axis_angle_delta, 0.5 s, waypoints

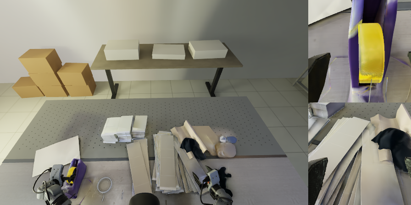R 229 -280 191, 88 36 -32, 37 -93 -4, 82. L 252 470 128, 66 -4 -75, -5 -100 1, 82. Camera -47 -27 1015, 70 -1 -72, -3 -100 -1

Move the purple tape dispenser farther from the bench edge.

left position: 2.7 -0.5 -4.4; rotation: -0.05 -0.98 -0.20 11.4
